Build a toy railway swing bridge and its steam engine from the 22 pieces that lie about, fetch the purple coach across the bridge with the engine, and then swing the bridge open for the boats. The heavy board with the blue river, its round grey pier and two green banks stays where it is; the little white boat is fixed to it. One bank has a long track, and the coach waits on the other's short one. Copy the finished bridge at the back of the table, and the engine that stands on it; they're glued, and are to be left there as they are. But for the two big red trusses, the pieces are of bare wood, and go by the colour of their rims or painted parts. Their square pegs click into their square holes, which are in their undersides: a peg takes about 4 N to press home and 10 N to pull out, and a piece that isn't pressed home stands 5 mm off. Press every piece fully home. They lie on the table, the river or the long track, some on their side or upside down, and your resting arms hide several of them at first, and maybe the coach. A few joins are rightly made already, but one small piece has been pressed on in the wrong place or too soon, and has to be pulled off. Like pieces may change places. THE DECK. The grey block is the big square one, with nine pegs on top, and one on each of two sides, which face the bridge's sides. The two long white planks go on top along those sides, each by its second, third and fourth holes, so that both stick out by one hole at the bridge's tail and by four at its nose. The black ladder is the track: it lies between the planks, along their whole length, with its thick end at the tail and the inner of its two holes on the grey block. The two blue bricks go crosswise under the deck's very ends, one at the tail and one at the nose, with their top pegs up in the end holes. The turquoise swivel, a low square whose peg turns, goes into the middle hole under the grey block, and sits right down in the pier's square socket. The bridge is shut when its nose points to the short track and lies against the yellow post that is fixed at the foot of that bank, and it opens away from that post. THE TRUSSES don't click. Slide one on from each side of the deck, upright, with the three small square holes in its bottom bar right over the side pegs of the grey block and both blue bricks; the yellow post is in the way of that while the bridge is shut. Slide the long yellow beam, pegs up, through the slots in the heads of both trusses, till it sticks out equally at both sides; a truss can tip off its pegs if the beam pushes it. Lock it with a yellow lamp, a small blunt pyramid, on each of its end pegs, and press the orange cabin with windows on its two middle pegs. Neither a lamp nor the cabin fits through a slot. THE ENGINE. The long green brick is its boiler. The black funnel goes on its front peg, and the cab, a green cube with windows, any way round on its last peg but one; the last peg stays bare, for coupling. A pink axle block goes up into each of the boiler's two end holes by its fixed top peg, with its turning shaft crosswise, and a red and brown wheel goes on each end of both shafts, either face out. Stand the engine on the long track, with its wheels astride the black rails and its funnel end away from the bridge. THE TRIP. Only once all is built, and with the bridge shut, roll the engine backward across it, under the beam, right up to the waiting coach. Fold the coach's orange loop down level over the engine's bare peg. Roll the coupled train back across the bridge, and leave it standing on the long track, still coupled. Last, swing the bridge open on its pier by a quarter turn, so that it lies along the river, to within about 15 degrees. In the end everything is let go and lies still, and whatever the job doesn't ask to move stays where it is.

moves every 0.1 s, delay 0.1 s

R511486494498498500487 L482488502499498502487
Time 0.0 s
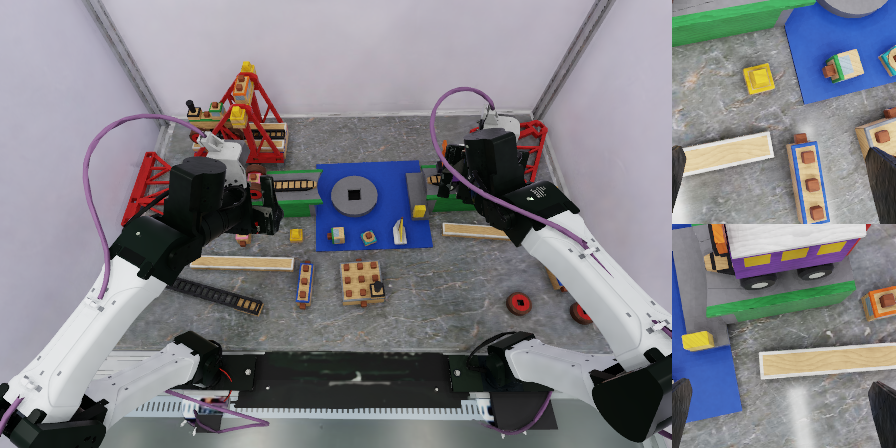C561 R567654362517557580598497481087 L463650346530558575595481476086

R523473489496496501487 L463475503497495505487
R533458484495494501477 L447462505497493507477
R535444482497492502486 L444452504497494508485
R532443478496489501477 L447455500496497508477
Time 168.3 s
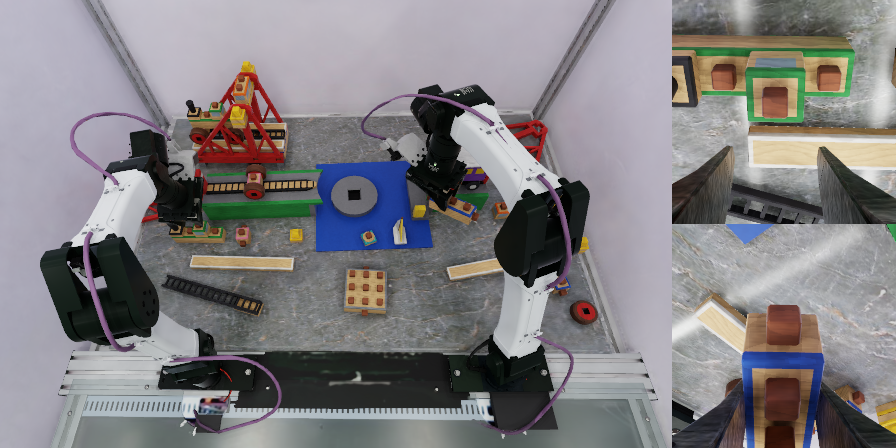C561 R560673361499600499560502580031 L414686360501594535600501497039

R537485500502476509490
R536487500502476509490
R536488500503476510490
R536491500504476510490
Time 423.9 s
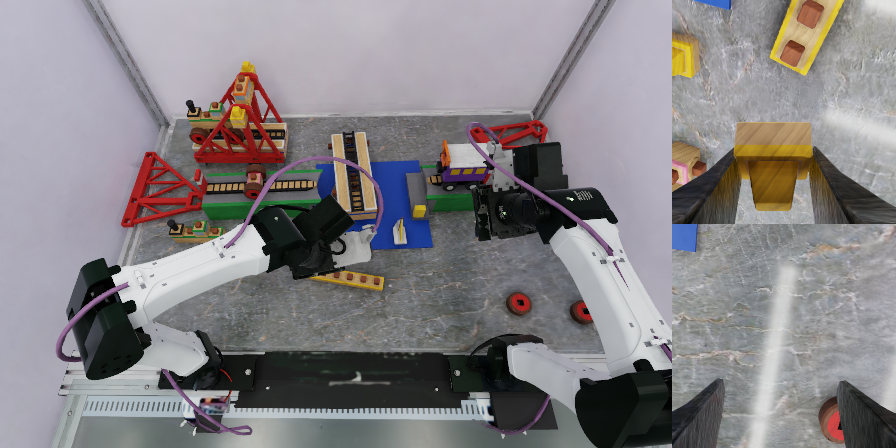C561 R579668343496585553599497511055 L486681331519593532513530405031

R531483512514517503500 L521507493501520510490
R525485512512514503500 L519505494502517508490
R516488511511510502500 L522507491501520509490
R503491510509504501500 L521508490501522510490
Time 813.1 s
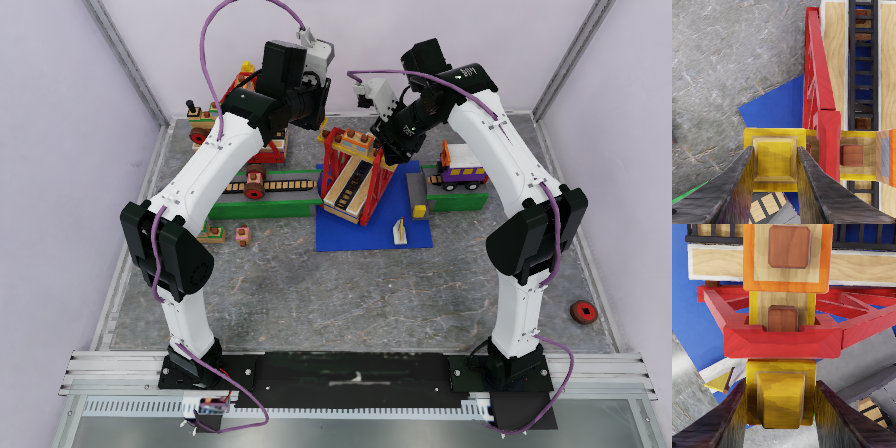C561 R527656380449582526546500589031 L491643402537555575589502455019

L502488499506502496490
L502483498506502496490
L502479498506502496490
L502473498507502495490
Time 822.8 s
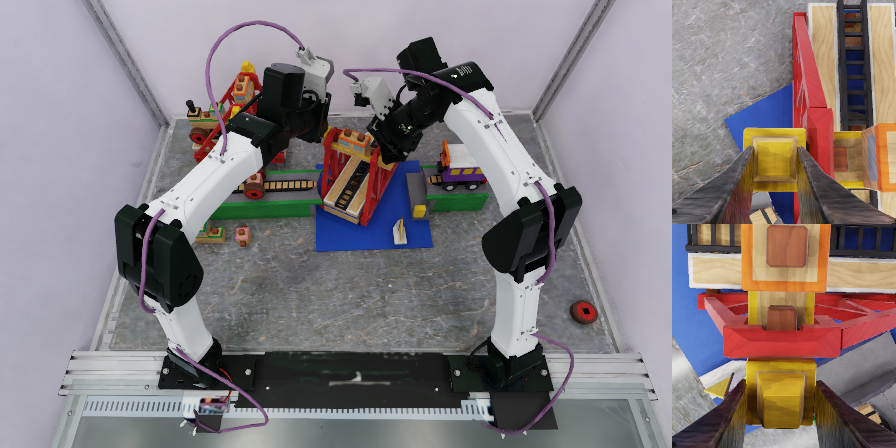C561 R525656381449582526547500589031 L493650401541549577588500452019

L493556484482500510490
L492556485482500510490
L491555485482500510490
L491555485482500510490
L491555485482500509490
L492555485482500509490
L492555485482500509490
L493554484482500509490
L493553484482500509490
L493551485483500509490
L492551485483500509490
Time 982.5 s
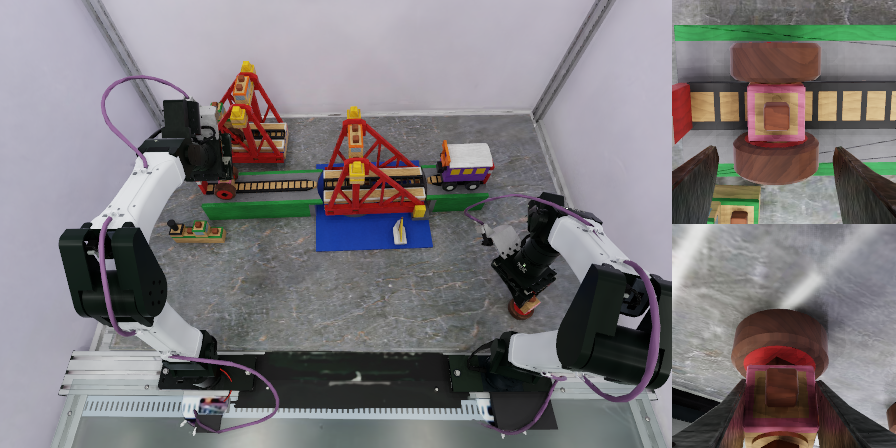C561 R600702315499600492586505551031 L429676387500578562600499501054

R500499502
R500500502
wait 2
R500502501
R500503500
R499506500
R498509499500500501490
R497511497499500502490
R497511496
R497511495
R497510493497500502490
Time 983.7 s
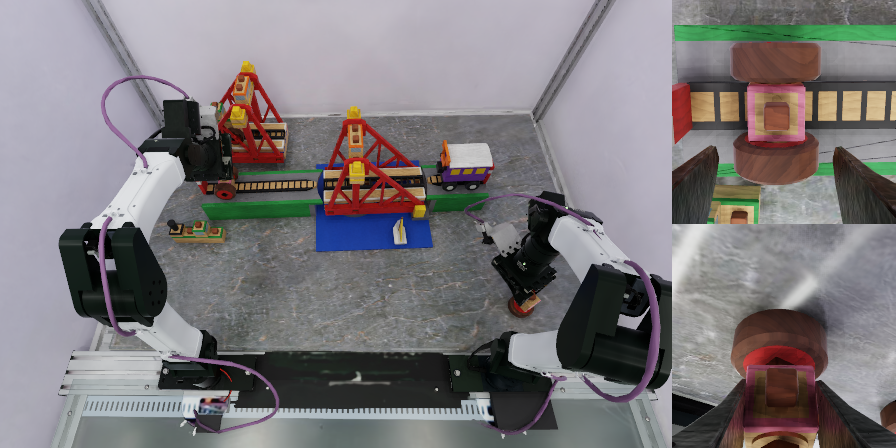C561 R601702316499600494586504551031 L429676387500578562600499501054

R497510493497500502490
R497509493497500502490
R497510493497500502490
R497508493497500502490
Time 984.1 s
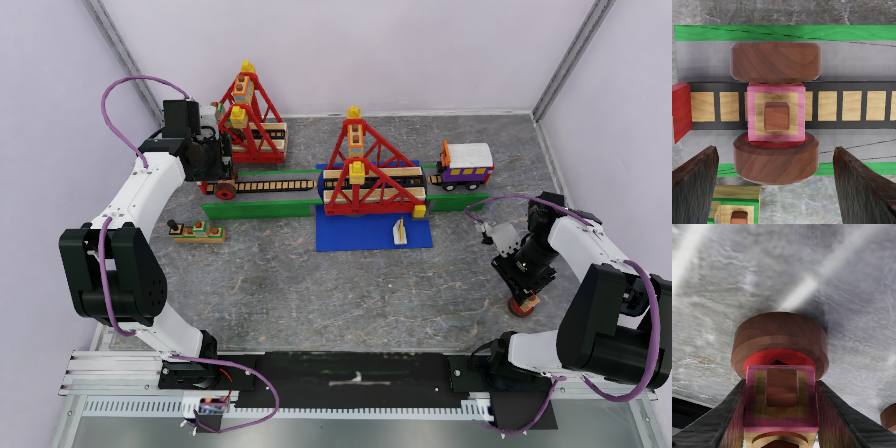C561 R601703316499600494586504551031 L429676387500578562600499501054

R497507493497500502490
R497507493497500502490
R498506495498500501490
R499505497
R499504498499500501490
R500503500500500500490
R499505499
R498508499500500502490
R496510498
R495513497499500503490
R495513497499500503490
R495513497499500503490
R495513497499500503490
R495513497499500503490
R495513497499500503490
R495513497499500503490
R495513497499500503490
R495513497499500503490
R495513497499500503490
R498505499500500501490
R501497502501500499490
R501497502503500500490
R501497501504500500490
R501497501505500500490
R501497501507499500490
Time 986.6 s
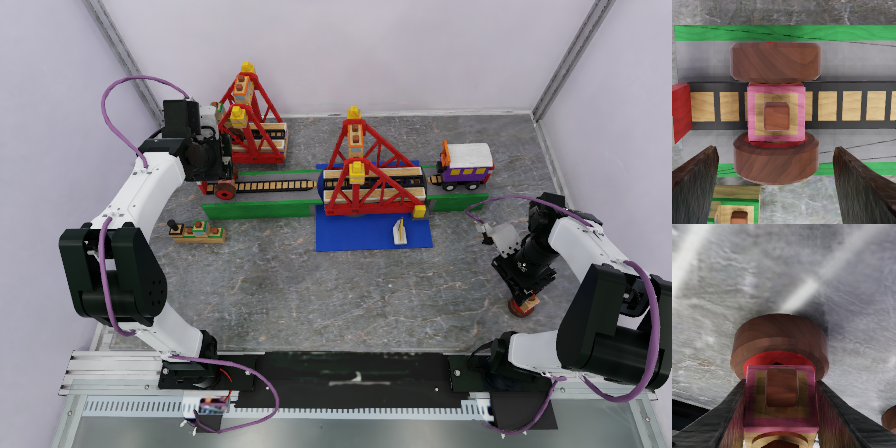C561 R601703316499600495586504551031 L429676387500578562600499501054

R501498501505499500490
R501499502504499500490
R501499502
R501499502
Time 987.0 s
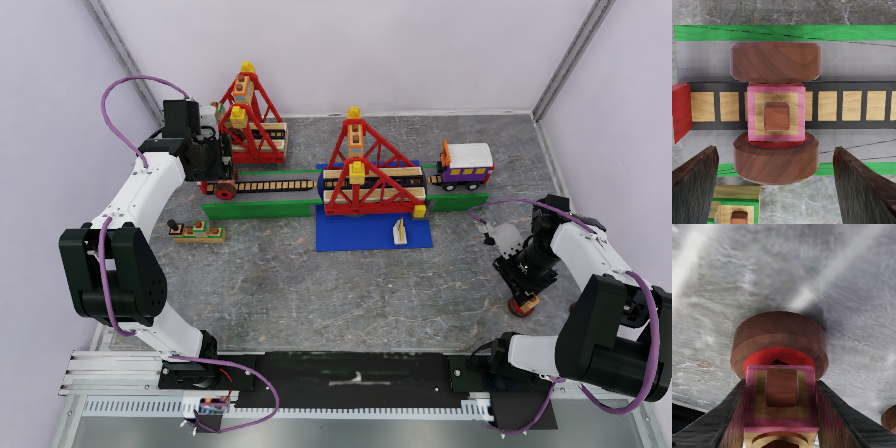C561 R601703316498600499586502551031 L429676387500578562600499501054

R501499502
R501499502
R501499502
R501499502
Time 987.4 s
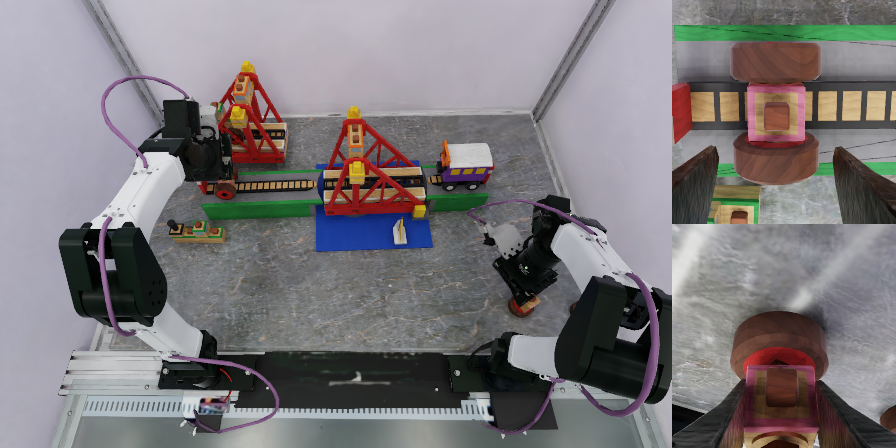C561 R601702316498600499586502552031 L429676387500578562600499501054

R501499502
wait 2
R500501501
R500503500
R499505498499500501490
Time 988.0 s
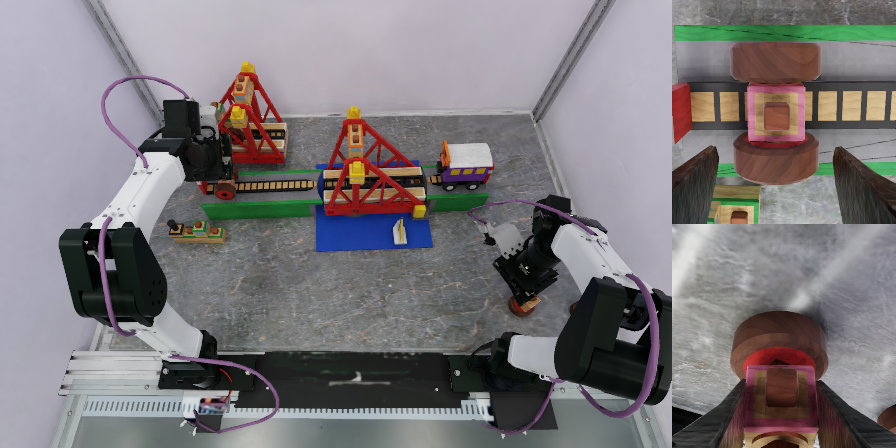C561 R601702316498600500586501552031 L429676387500578562600499501054

R497507497
R496509495498500502490
R496510495497500503490
R496508495497500503490
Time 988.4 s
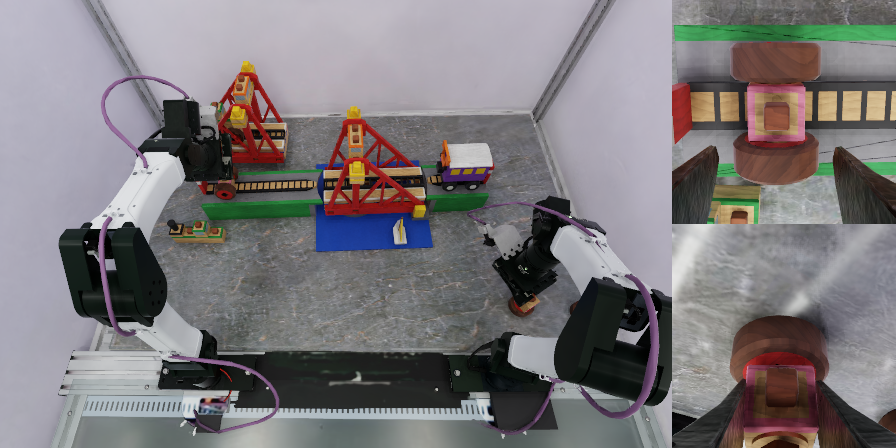C561 R601703316498600501586501552031 L429676387500578562600499501054

R496506494497500503490
R496506494497500503490
R496506494496500502490
R496506494496500502490
R496506494496500502490
R496506494496500502490
R496506494496500502490
R498502498498500501508
R501498501500500500500
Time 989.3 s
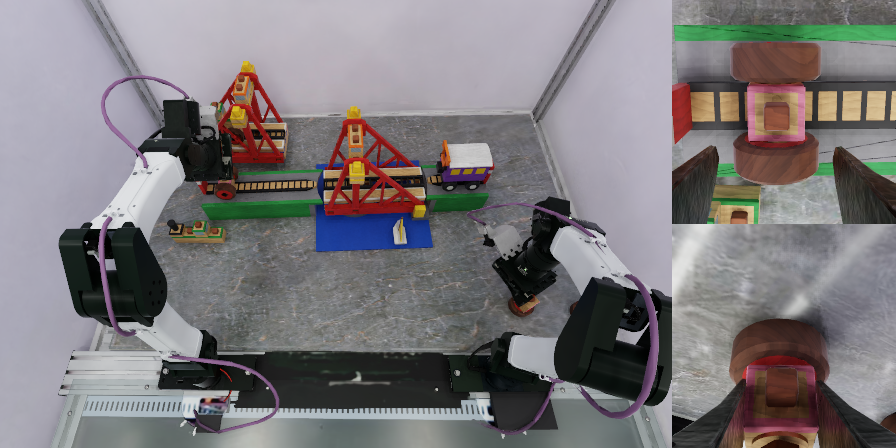C561 R601704316498600501586501552031 L429676387500578562600499501054

R501498501500500500525
R500499501500500500524
R500499500500500500519
hold
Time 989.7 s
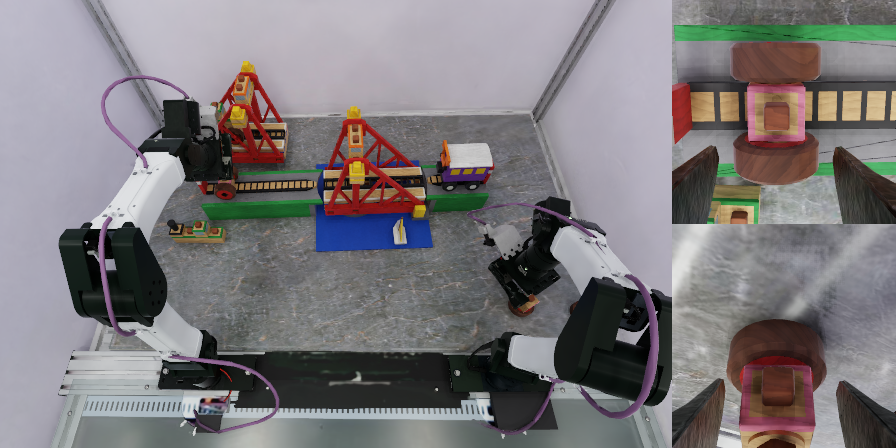C561 R601704316499600502585500552055 L429676387500578562600499501054

R499498499
R499498498
R499499498
R499499498
R499499498
R499486498
R499473498
R502459501
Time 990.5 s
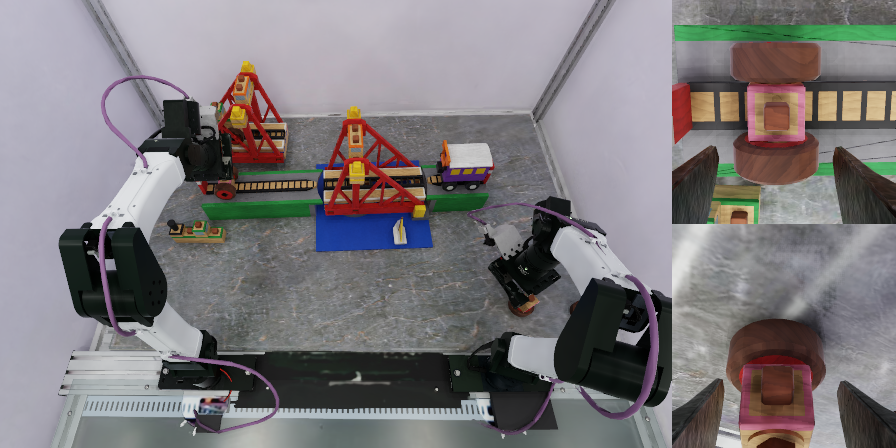C561 R601703316498600502585500552055 L429676387500578562600499501054

R504452501499500499500
R515458495495501497506
R526467488491502495506
R537485484487502493517
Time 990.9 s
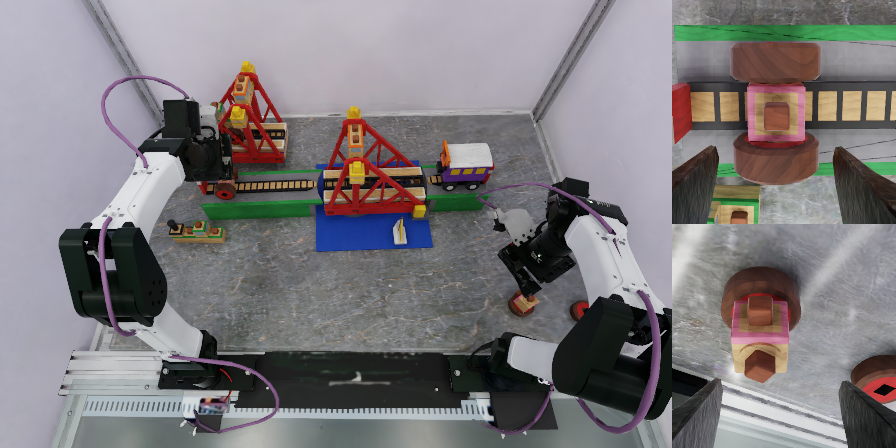C561 R603689318500600504586498551059 L429676387500578562600499501054

R544499484484501491513
R544508487483500491509
R547509490484499491500
R549507494486498490500
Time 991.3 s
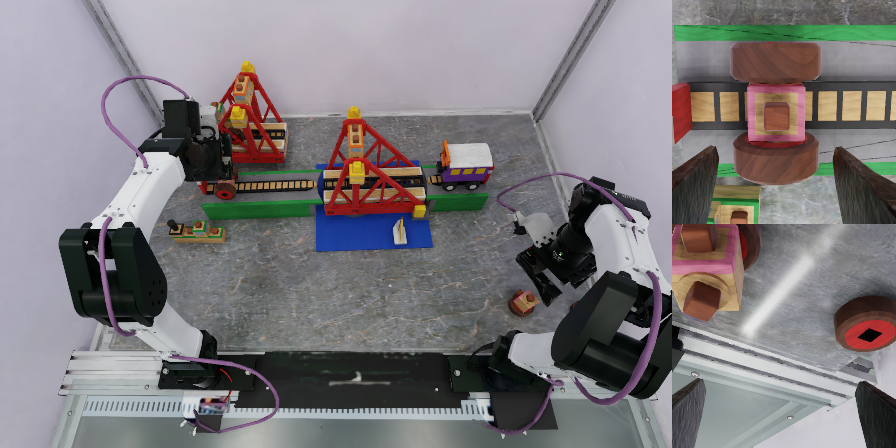C561 R614689313505599490588500547073 L429676387500578562600499501054

R548506497488498490500
R537504500492498492500
R530507501493498493500
R525509501495498494500
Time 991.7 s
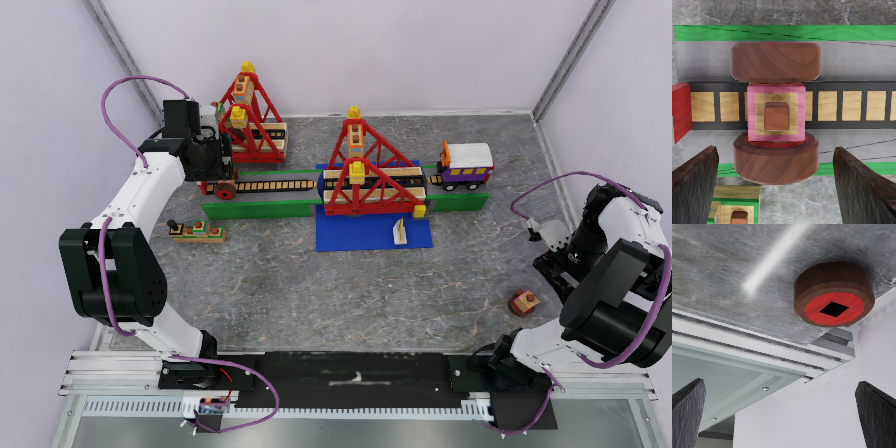C561 R625691311511597479588500547073 L429676387500578562600499501054

R523512501495498495500
R521513501495499496500
R518512501495499496500
R516510500496499496500
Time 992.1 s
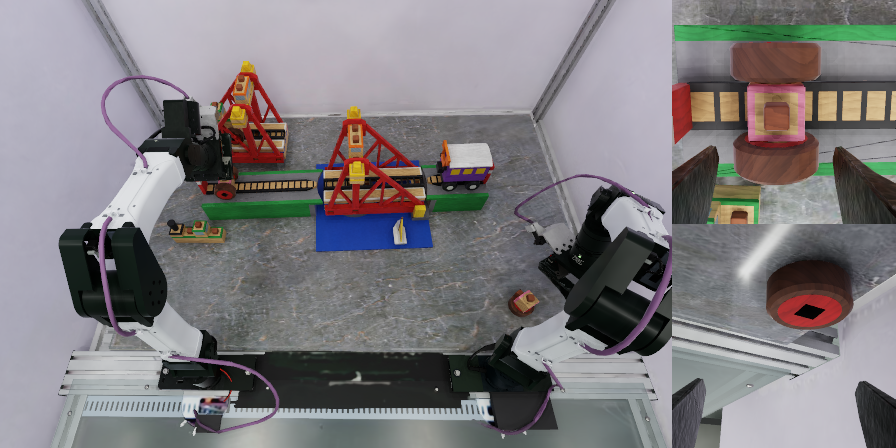C561 R630694311513596476588500548073 L429676387500578562600499501054

R515509500496499496500
R514508499496499497500
R513510498495500497500
R512509498496500498500
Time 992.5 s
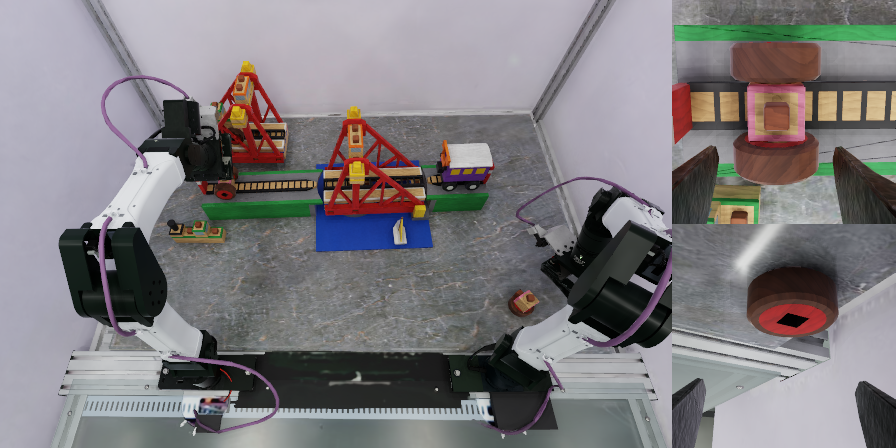C561 R632697311515596474588500548073 L429676387500578562600499501055

R510506499497500497500
R508503499497499498500
R506503499497499498500
R505502499497499498500
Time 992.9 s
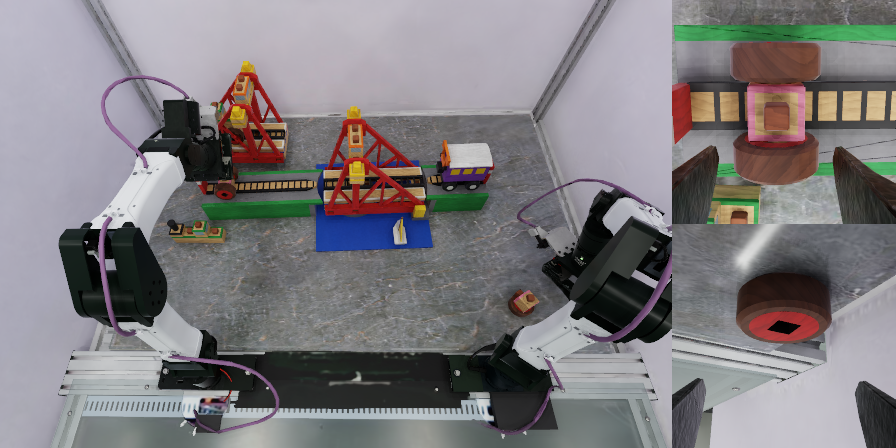C561 R634698311515595473588499548073 L429676387500578562600499501055

R505503499497499498500
R504502499
R503501499
hold
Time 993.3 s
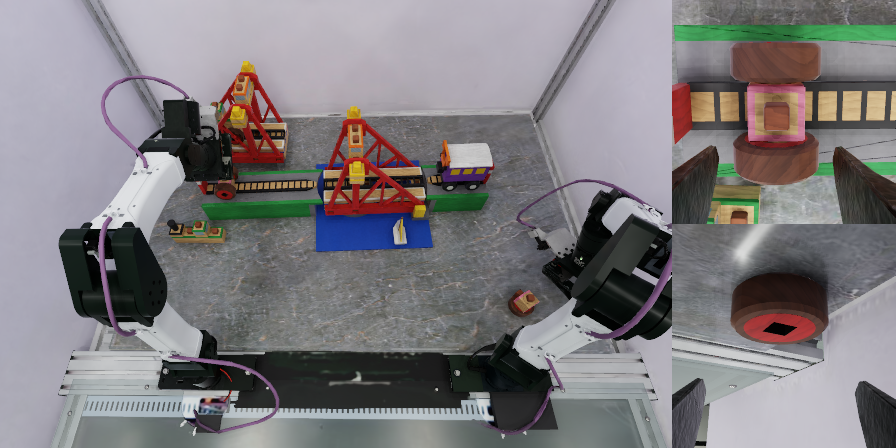C561 R635699311516594471588499548073 L429676387500578562600499501055

hold
hold
hold
hold
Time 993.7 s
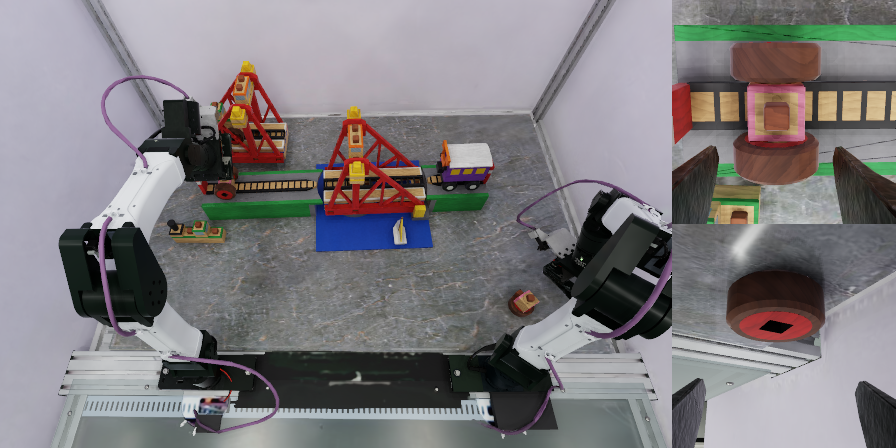C561 R635699311517594471587499549073 L429676387500578562600499501055

R500508498
R500515497500501501500
R500520495
R499519494
R499516495
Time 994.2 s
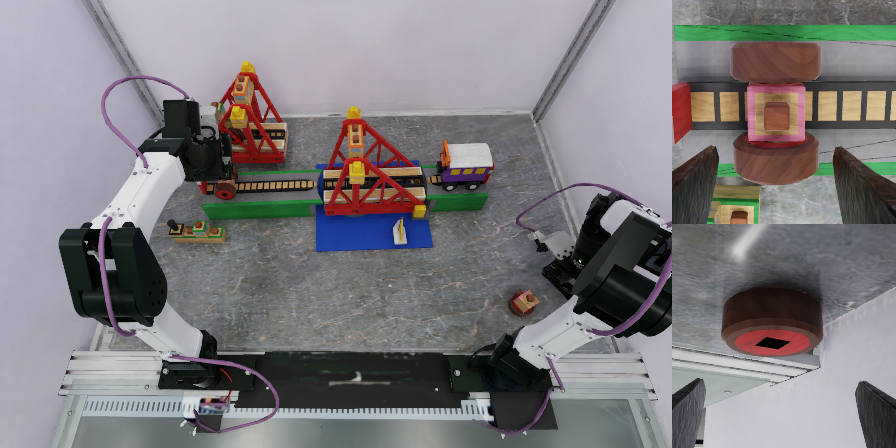C561 R636702310517594471588499548073 L429676387500578562600499501055

R499513497
R499513496
R499513495
R499513495
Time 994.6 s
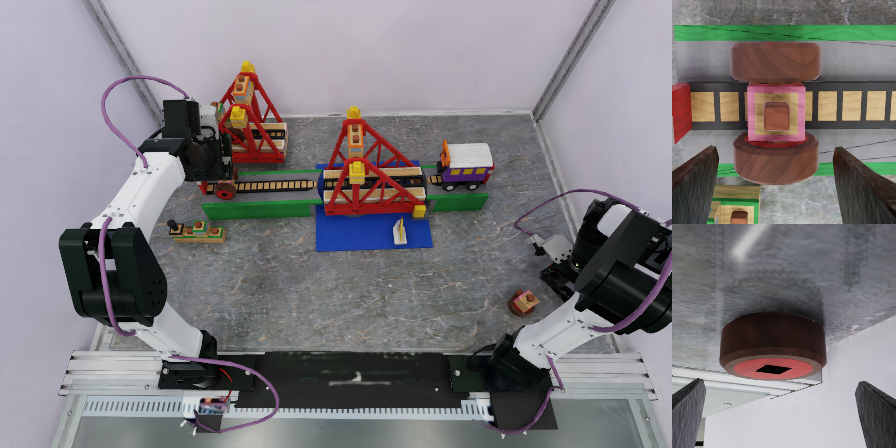C561 R636705310517594471588499548073 L429676387500578562600499501055

R499513496
R498512496
R498509496
R498506496
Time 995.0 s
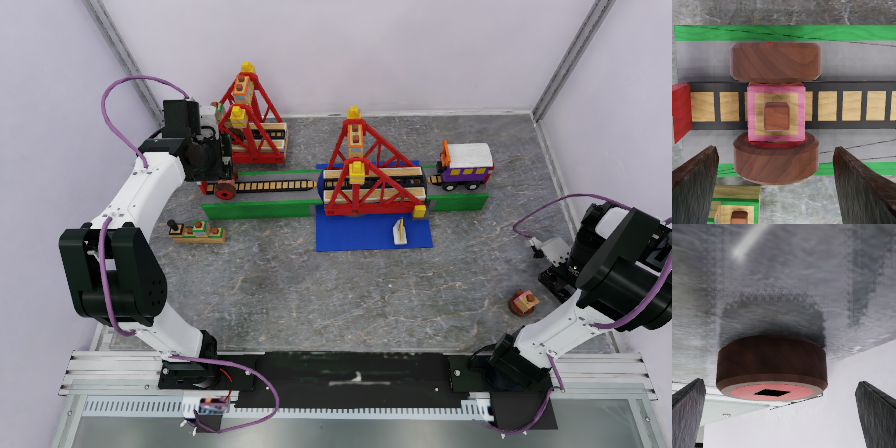C561 R636708310517594471588499548073 L429676387500578562600499501055

R498504496
R497504495
R497503495
R497503496
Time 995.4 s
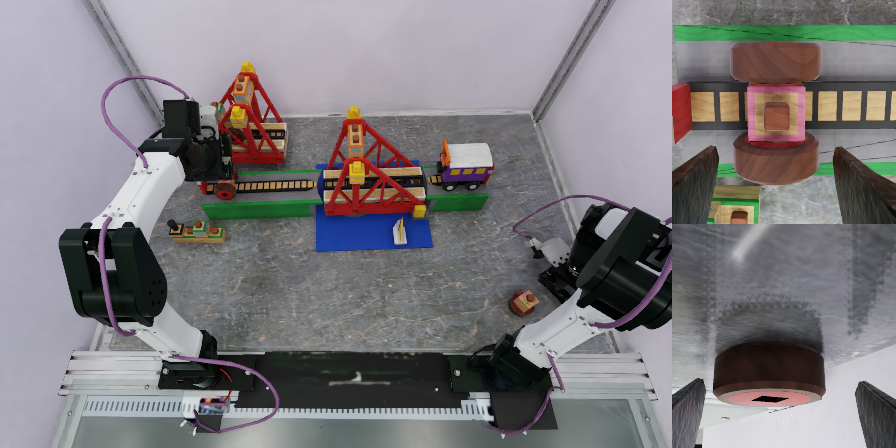C561 R637708310517594471588498548073 L429676387500578562600499501055

R498502498
R498501499
hold
hold
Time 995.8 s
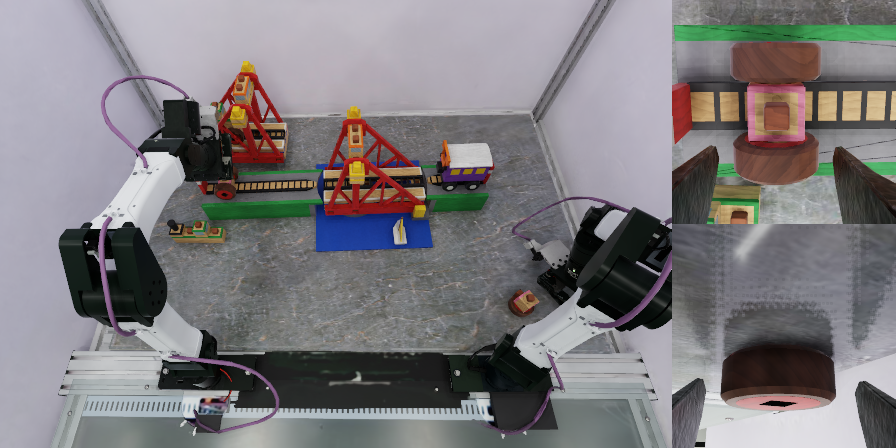C561 R636709309517594471588499548073 L429676387500578562600499501055

hold
R499500500500500501464
R499500500500500501464
R499500500500500501474
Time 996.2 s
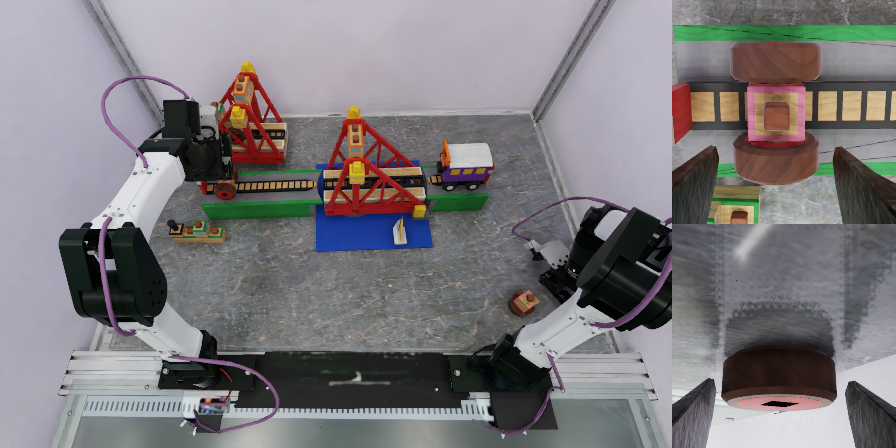C561 R636709309517594471588500548057 L429676387500578562600499501055

R499500500500500501487
R499500500500500501487
R499500500500500501487
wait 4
R500486500
R499471500
R488457503
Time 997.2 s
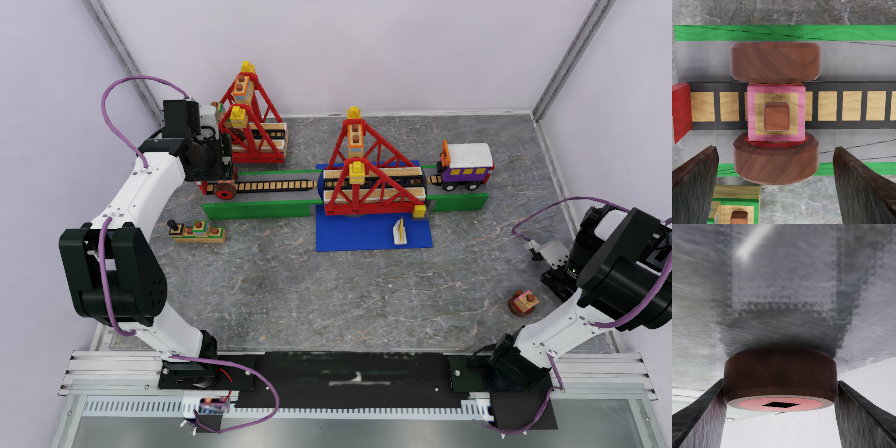C561 R635708308515594470588502548051 L429676387500578562600499501055

R478446507503501498490
R464443508504502497490
R453445507503503498490
R450456504502505500490
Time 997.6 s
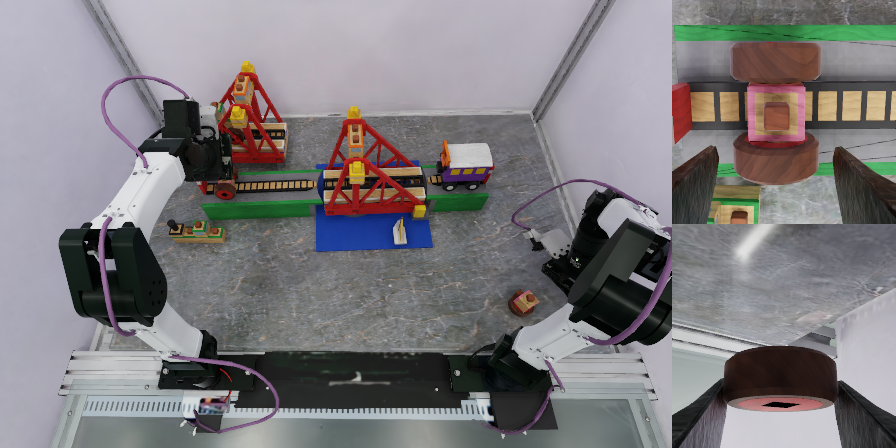C561 R629695310515595471587501550051 L429676387500578562600499501055

R451464501501507500490
R457472500500508500490
R460479500501509499490
R465485502502509498490
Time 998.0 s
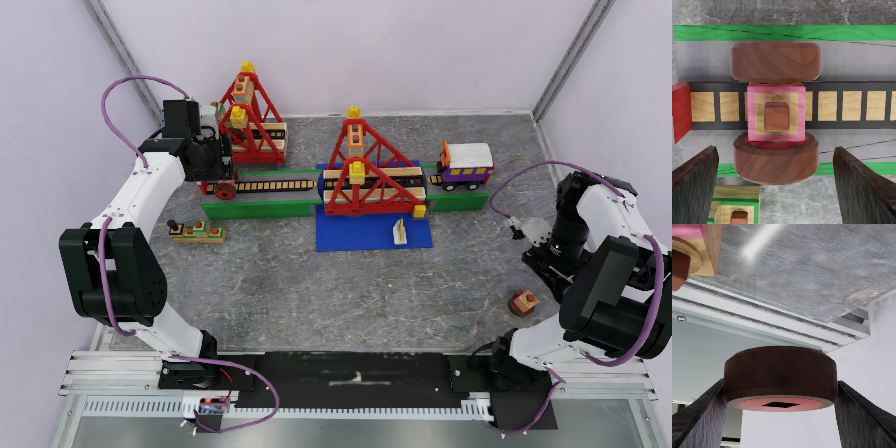C561 R616687312513594470587503549051 L429676387500578562600499501055

R469488502502508497490
R474490503503507497490
R478491503503506497490
R486492503504506497490
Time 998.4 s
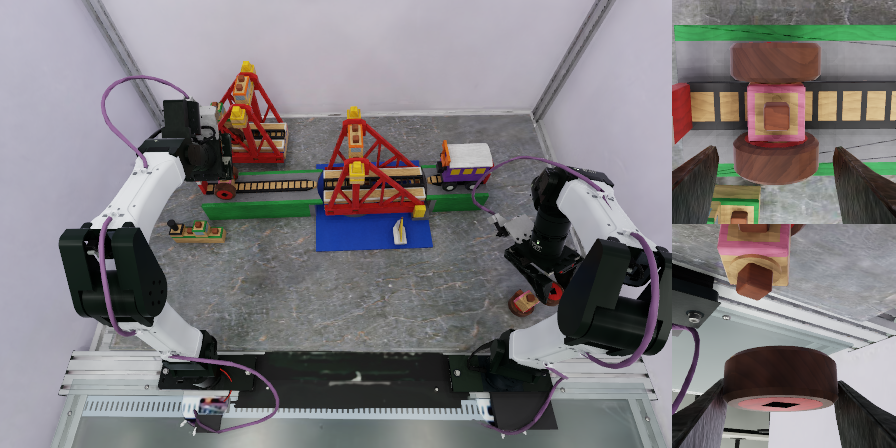C561 R607685312512594467589504546051 L429676387500578562600499501055

R491496503504505497490
R495499503504504497490
R495502504504503498490
R495504504504502498490
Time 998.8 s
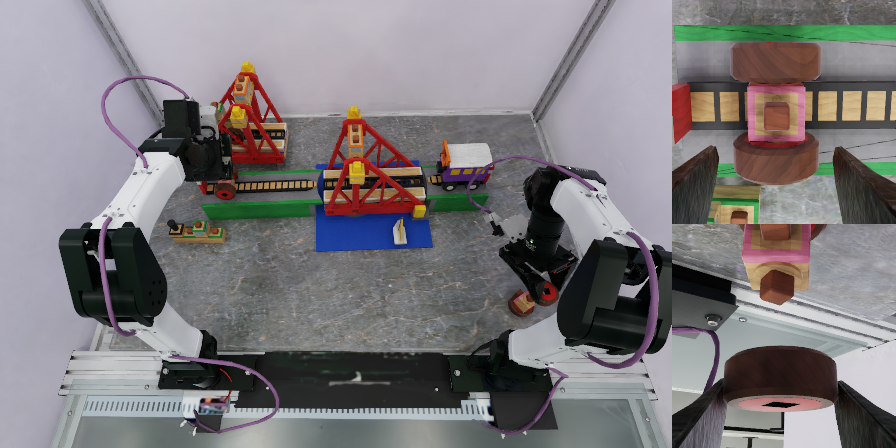C561 R604685312512594467590504543051 L429676387500578562600499501055

R495507504504501498490
R496509503503501498490
R497507503503501498490
R498505504503501498490
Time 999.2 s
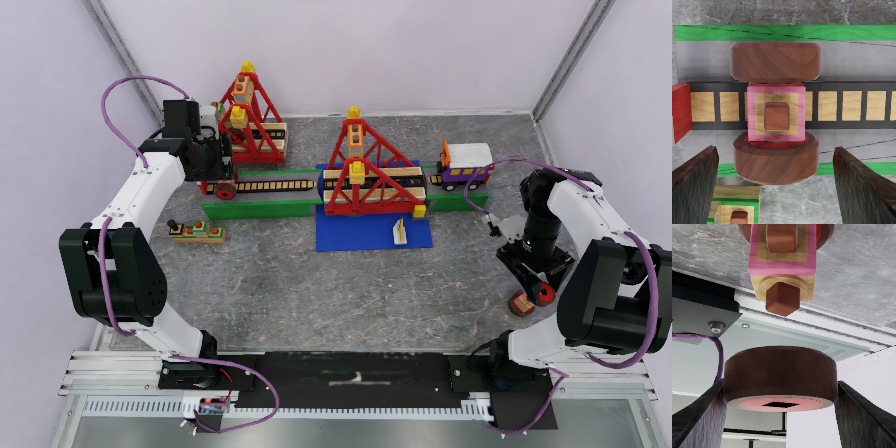C561 R603686312512594467590504543051 L429676387500578562600499501055

R498503504503501498490
R498502503503501498490
R498502502502501498490
R498502502502501498490
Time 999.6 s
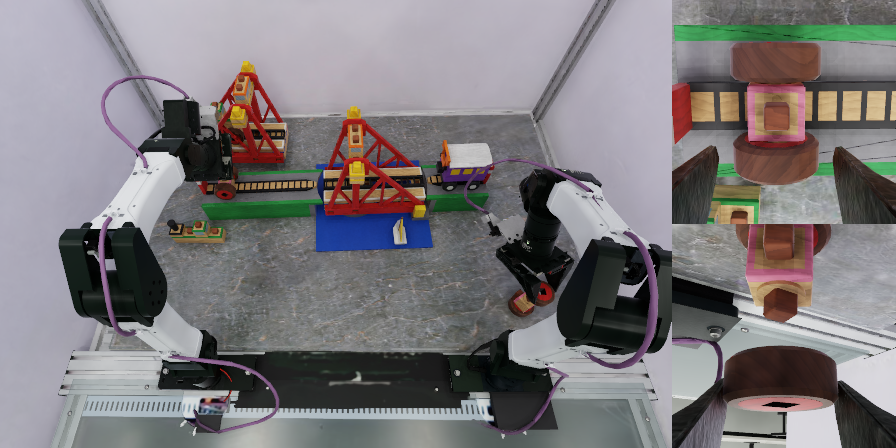C561 R603687313512594468590503543051 L429676387500578562600499501055

R498501502502501498490
hold
hold
hold
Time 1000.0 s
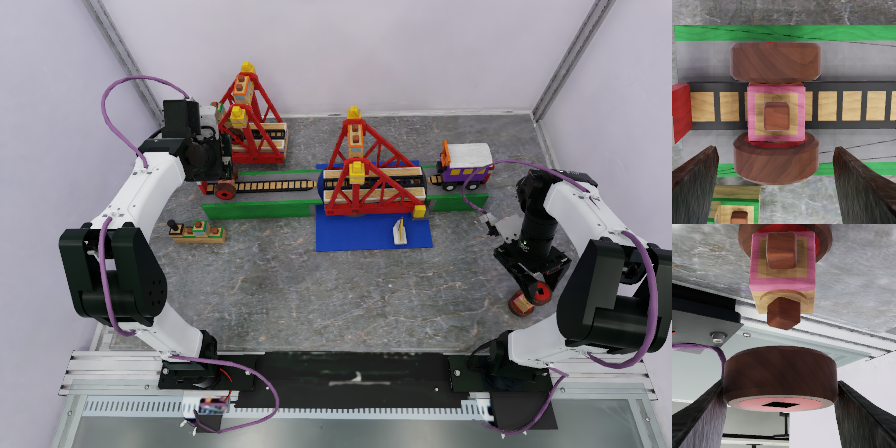C561 R602688313513594469591502542051 L429676387500578562600499501055

hold
hold
hold
hold
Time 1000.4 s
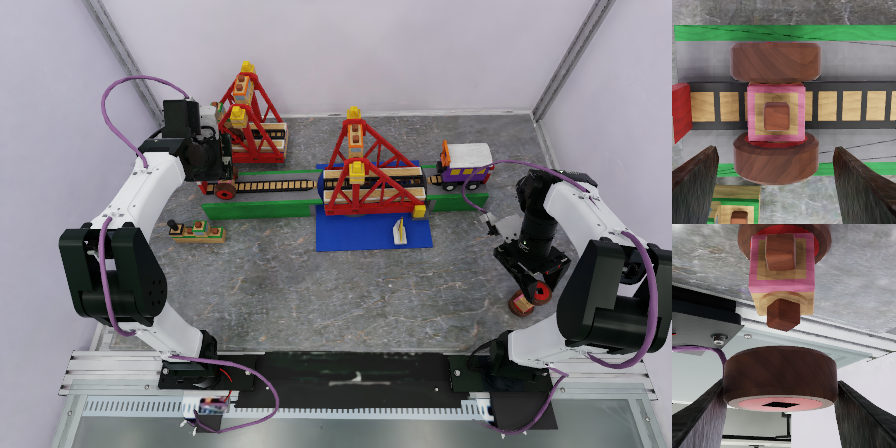C561 R602688313513594469591501541051 L429676387500578562600499501055

hold
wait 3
R501503499500505500490
R502506498499510500490
R502509499499510500490
